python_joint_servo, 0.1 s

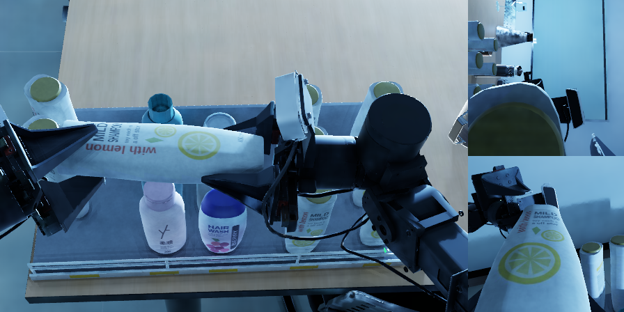R joints 20 91 68 25 -66 13, 335 -7 329, 5 100 -1, 98 -5 -21, 59. L joints -8 69 51 20 50 -88, 332 124 338, 53 -85 3, -3 1 100, 84. Camera 5 1 872, 52 -4 -85, -1 -100 4
right.servo_j([0.352, 1.582, 1.188, 0.438, -1.155, 0.220])
right.gripper.move(0.059)
left.servo_j([-0.147, 1.203, 0.882, 0.351, 0.879, -1.539])
left.gripper.move(0.084)

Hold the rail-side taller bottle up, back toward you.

right.servo_j([0.347, 1.586, 1.199, 0.467, -1.177, 0.786])
right.gripper.move(0.018)
left.servo_j([-0.135, 1.228, 0.882, 0.323, 0.908, -1.520])
left.gripper.move(0.085)
